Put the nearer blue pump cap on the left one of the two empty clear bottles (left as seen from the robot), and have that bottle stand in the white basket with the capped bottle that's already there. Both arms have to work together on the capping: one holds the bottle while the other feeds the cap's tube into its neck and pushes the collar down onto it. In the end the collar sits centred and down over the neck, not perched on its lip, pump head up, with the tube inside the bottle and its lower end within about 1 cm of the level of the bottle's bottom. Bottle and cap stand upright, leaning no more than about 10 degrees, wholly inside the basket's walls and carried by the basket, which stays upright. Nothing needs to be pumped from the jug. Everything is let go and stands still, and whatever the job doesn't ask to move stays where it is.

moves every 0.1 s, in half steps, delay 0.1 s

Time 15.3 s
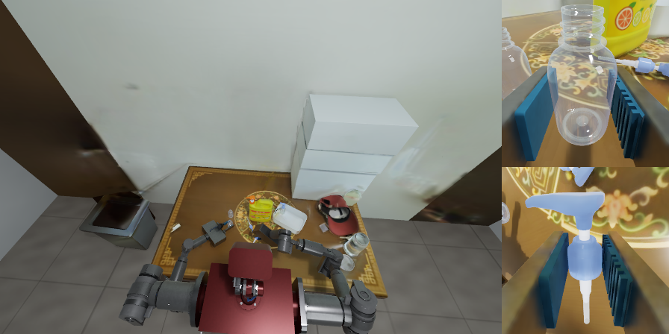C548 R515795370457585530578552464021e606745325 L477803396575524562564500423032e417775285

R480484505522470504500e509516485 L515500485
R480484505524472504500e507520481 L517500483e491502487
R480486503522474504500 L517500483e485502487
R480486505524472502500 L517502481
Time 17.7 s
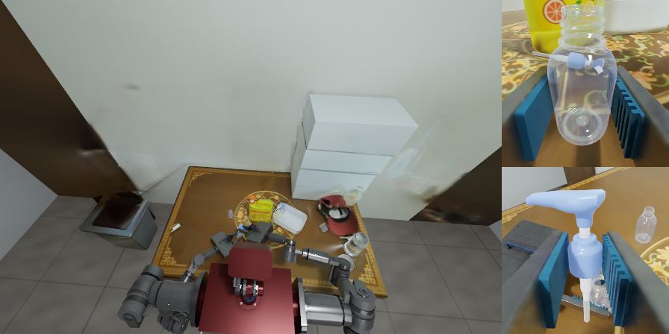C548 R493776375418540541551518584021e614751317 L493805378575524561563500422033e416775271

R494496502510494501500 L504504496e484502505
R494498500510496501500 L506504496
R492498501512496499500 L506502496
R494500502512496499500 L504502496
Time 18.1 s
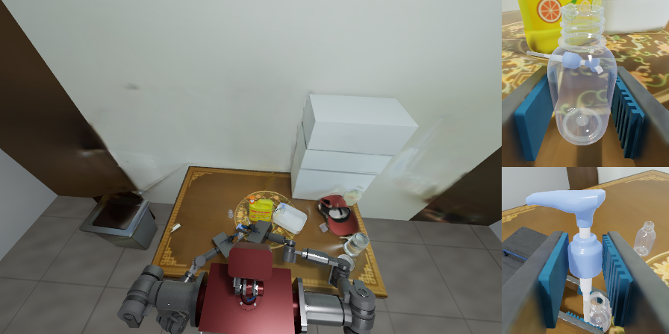C548 R491775375417536542548510587021e614752316 L494806377575524561563500422032e415775271

R494498502510496499500 L504504496
R494498500508496499500 L504504496
R494498500510496501500 L504502496
R494500500508496501500 L504500496
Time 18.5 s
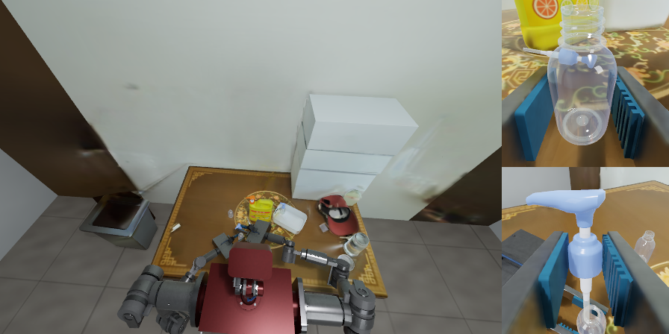C548 R490775376415533542545503589021e613752316 L495807377575524561563500422032e414775271

Re502494506 Le486500505
R498502500 Le484502507
R498504502
R498504500
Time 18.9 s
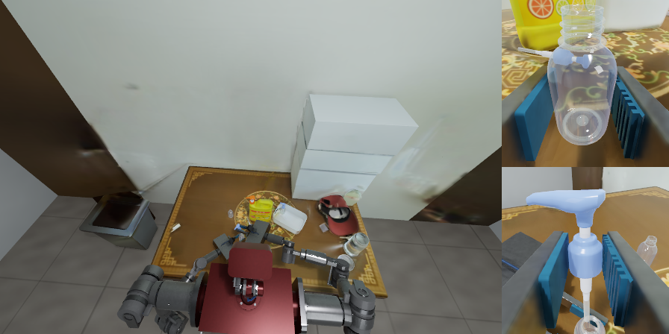C548 R489775375415532541544501590021e613752316 L495807376575524561563500422032e413775271

R498504500
R498504500
R498504500
R498504500
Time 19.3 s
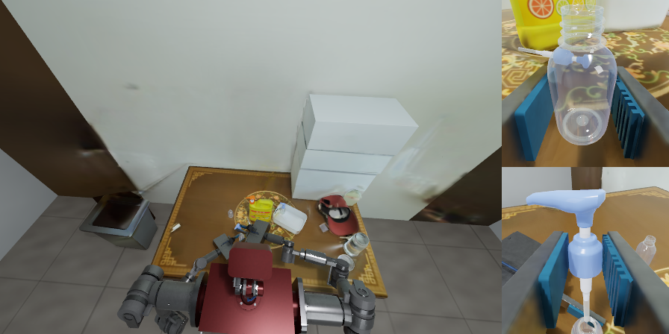C548 R489776376415532541544501590021e613752316 L495807376575524561563500422032e413775271

R498504500
R498504500
hold
hold
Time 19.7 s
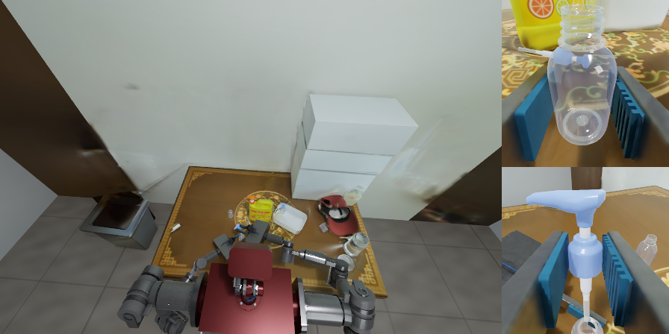C548 R489776376415532541544501590021e612753316 L495807376575524561563500422032e413775271

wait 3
R502504502
R502506502502500502500
R502504500
R502506500500500502500
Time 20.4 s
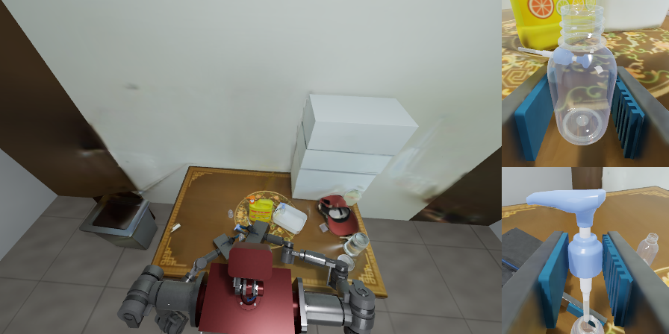C548 R489778375414531541544501590021e612754315 L495807376575524561563500422032e413775271

R502506502
R502506500500500502500
R502506500
R502506500
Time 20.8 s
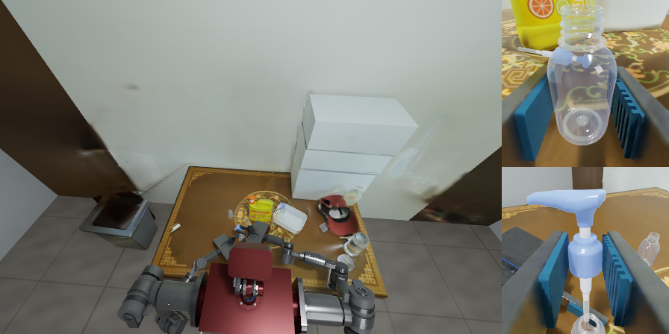C548 R489779376414530541543501590021e612755314 L495807376575524561563500422032e413775271

R502506500
R502508500
R500506500
R500504500
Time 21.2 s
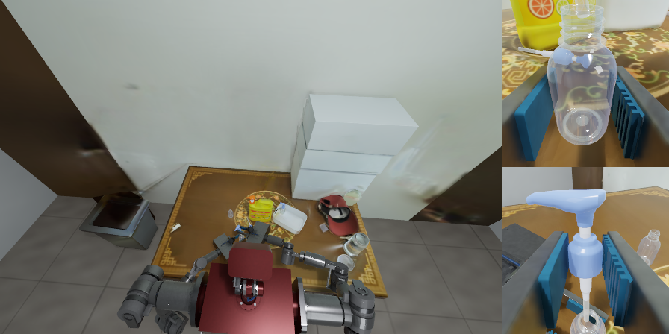C548 R489780376414530541544501590021e612755313 L495807376575524561563500422032e413775271

R502506498
R502508498
R502508500
R500504500
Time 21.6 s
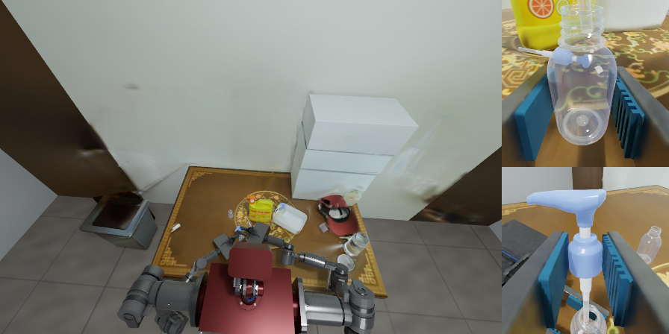C548 R489782375414530541543501590021e612756312 L495807376575524561563500422032e413775271

hold
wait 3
R502506500
R502510500
R502510500
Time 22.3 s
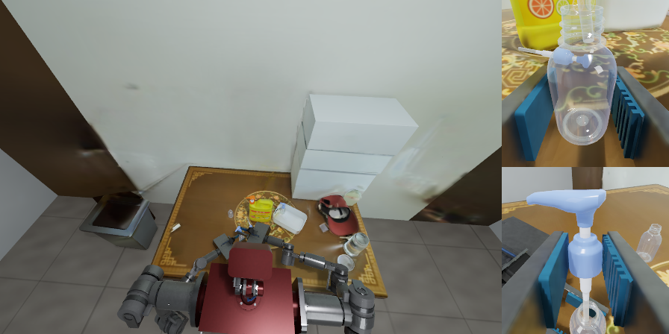C548 R490783376414530541544501590021e612756312 L495807376575524561563500422032e413775271

R502510500
R502508500
R500508500
R500508500
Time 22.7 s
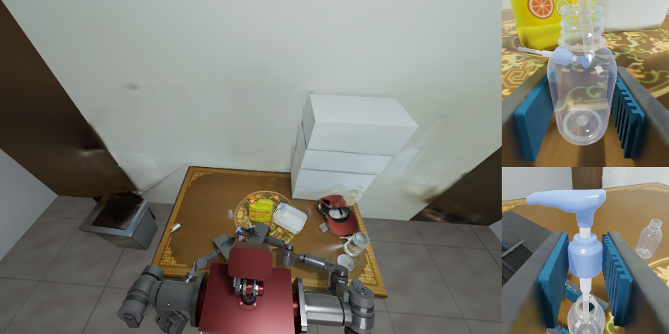C548 R490785376414530541544501590021e612757311 L495807376575524561563500422032e413775271

R500506500
R502506500
R502506500
R500508500
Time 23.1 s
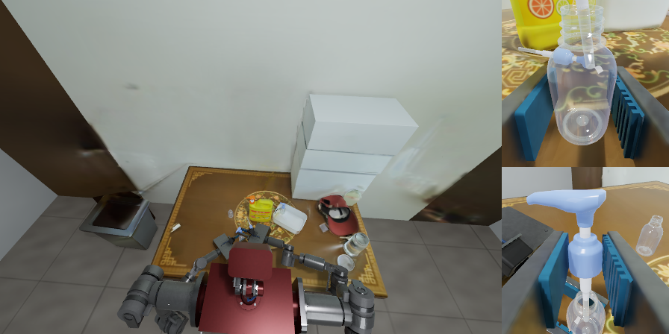C548 R490786376414530541544501590021e612757311 L495807376575524561563500422032e413775271

R500506498
R500504498
R500506500
R502508500
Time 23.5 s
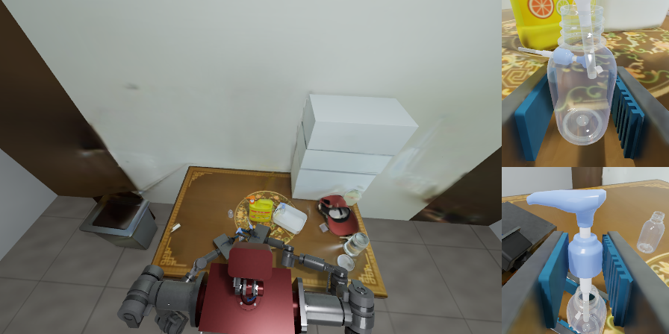C548 R491788375414530541544501590021e611758310 L495807376575524561563500422032e413775271

R500508500
hold
hold
hold
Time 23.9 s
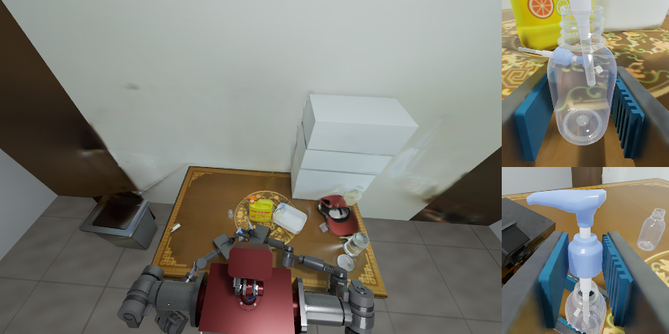C548 R491789375414530541544501590021e611758309 L495807376575524561563500422032e413775271

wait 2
R502504500
R502508500
R502510498
R502510500
R500510500
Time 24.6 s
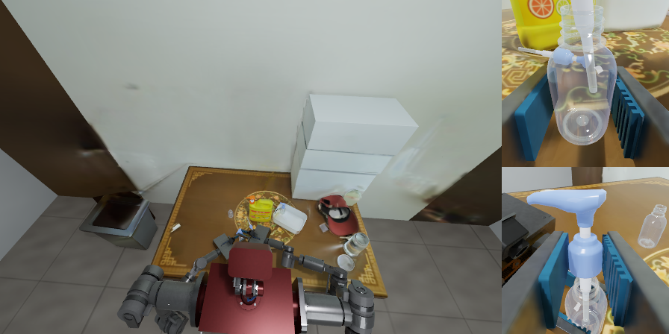C548 R491791375414530541544501590021e611759309 L495807376575524561563500422032e413775271

R500508500
R502506500
R500506498
R500506498
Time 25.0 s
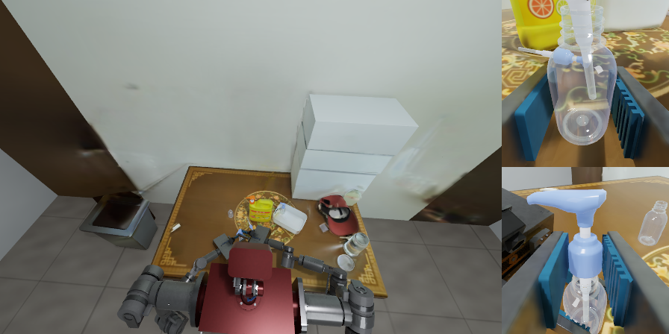C548 R491792375414530541544501590021e611759308 L495807376575524561563500422032e413775271

R502504500
R504504500
R504506498
R502504498
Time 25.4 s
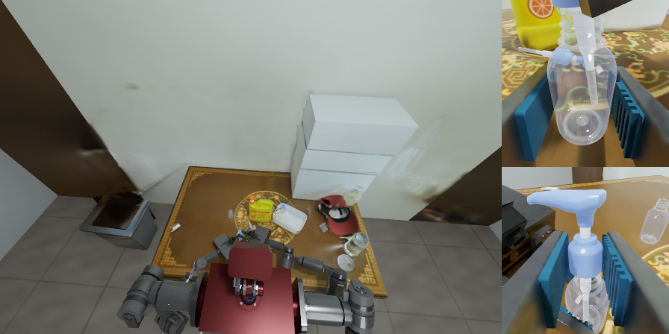C548 R491793375414530541543501590021e610760308 L495807375576524561563500422032e413775271

R502504500
R502506500
R500506500
R498506500
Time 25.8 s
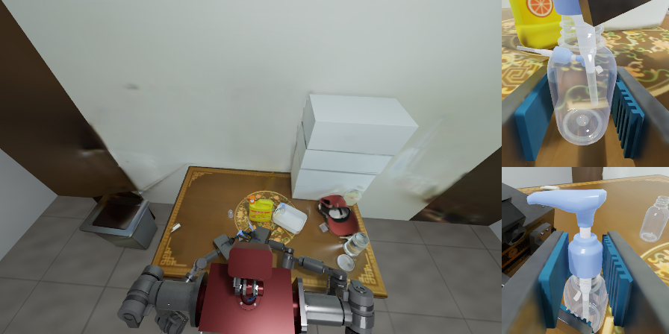C548 R492794375414530541544501590021e610760307 L496807375576524561563500422032e413775271

hold
hold
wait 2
R502502500505500512500
R502502500510500521500
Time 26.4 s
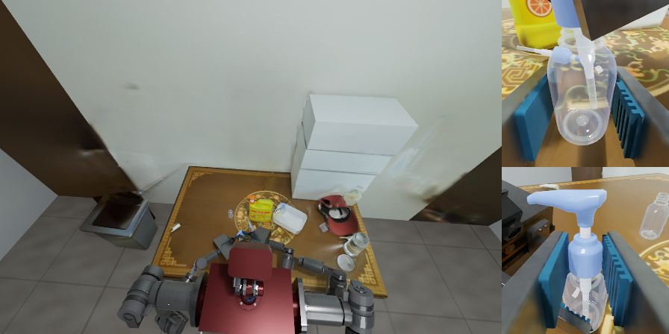C548 R492794375413526542543501590021e609761306 L495807375575524561563499422032e413775271

R502508496505500518500
R500506498503500512500
R500504498505500510500e478518474
Re482514477
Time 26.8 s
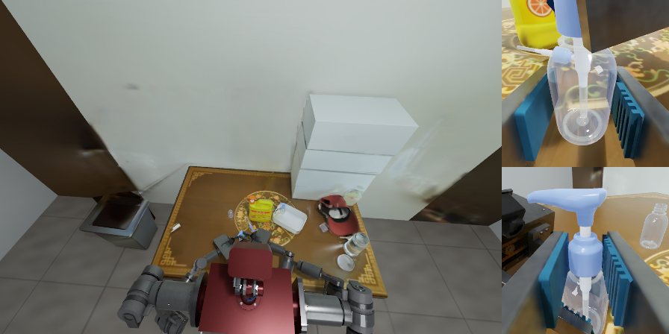C548 R492795375411514543543501590021e606765300 L495807375575524561563499422032e413775271

R498504496 L500502500
R500504500
R500504500 L500502500
R500504500
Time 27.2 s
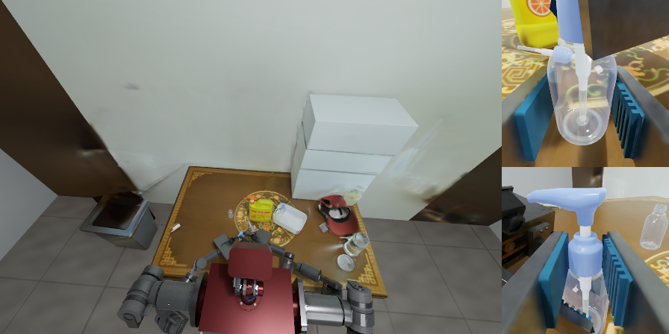C548 R492796375411514543543501590021e604766298 L495807375575524561563500422032e413775271

R500506500
L500502500
R500502500 L500504500e489500509
R500504500e491506489 L500504502
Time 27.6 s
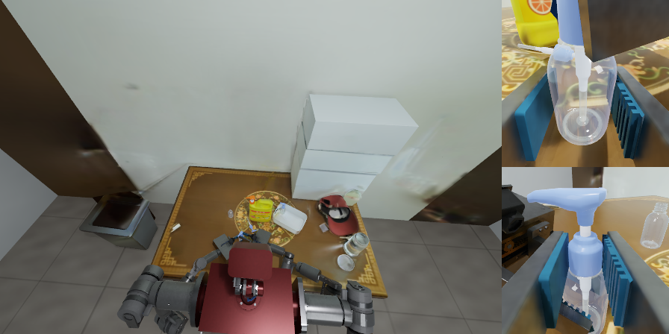C548 R492797375411514543543501590021e604767298 L495808375575524561563500422032e413775271

R500504500e489506489 L500504500
R500504500 L500506500
L500504500
hold
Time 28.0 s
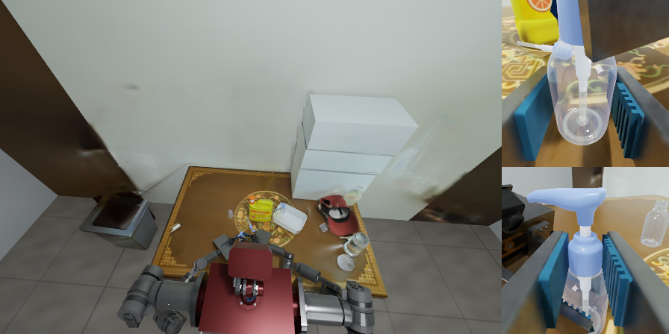C548 R492798375411514543543501590021e602767297 L495808375575524561563500422032e411775272

hold
hold
hold
R500500500500500500530 L500500500500502500516
R500500500500500500530 L498500500500502502516
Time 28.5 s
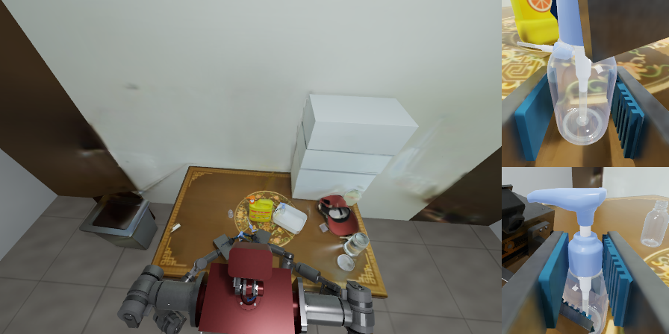C548 R492798375411514543543501590030e602767297 L495808376575524561563500422037e411776272

R500500500500500500511 L500500500500500500505
hold
hold
hold
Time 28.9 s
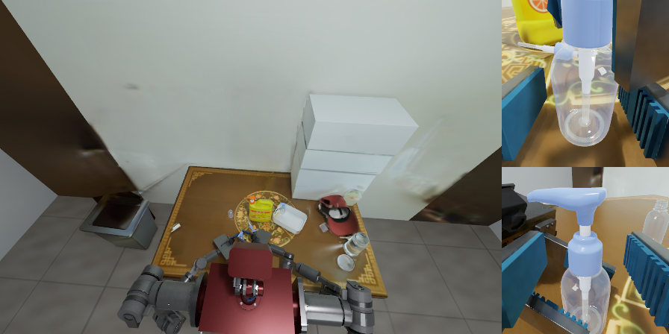C548 R492798375411514543543501590050e603767297 L495808376575524561563500422048e410775272

R500502500495500490500 L489500493
R500502500491500483500 L481500485
R502502502493500480500 L481500483
R504502504495500486500 L485502489
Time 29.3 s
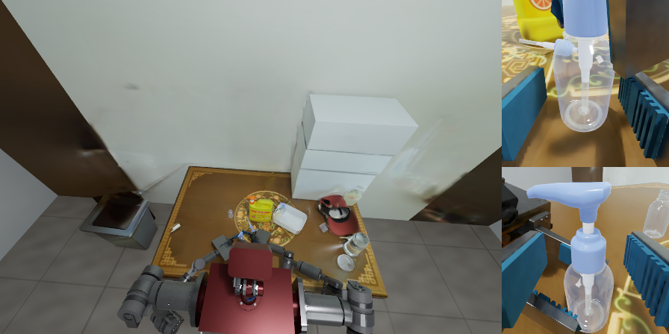C548 R492799374412523542544502590050e606765300 L493809374576524561562500422048e408775271

R502504502495500486500 L487500489
R500504500493500482500 L485500487
R502504502493500484500 L485500487
R504504504495500486500 L485500489
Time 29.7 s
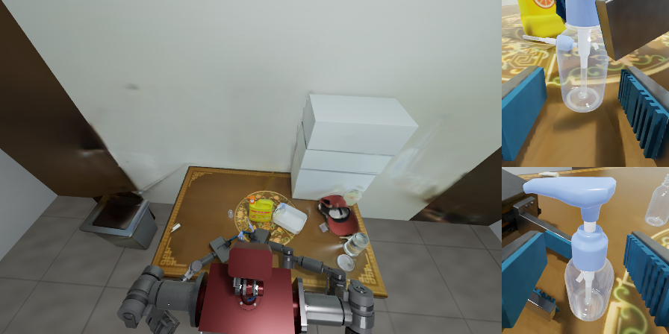C548 R492799374416536540543501590050e610758310 L490808371576524560562500422048e404774269

R502502502497500490500 L491502493
R500504502497500490500 L493500492
R500506502495500488500 L489498493
R500506502495500488500 L489500493
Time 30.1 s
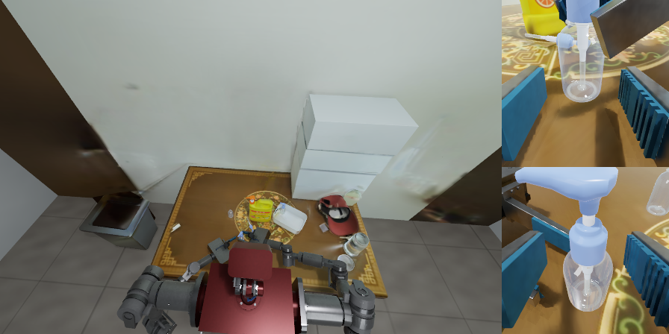C548 R492801374419544539543501590050e611752317 L488808369576524560562500422048e401774268

R500506502495500488500 L491500493
R500506500495500490500 L493498492
R500504502497500492500 L494498494
R500502502498500494500 L494500496
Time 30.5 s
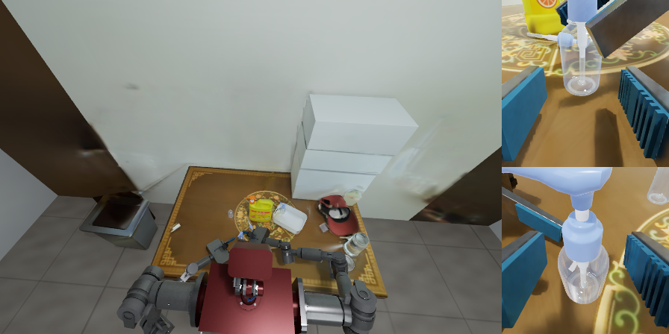C548 R493802375423551537544500590050e610746323 L486808368576524560562500422048e399773266

R500504500498500494500 L496500498
R502506500498500494500 L496498498
R500506502498500494500 L496498496
R500506502498500494500 L498500496
